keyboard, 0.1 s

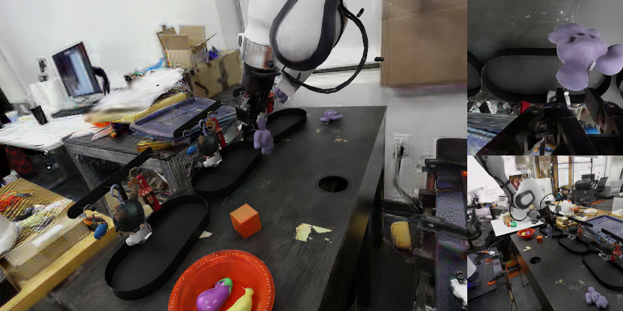R -21 265 653, -33 91 26, -53 5 -85, 29. Camera 449, -11 46 88, 97 22 0

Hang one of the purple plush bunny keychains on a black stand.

> r2 w15 i1 e1 j1 x28
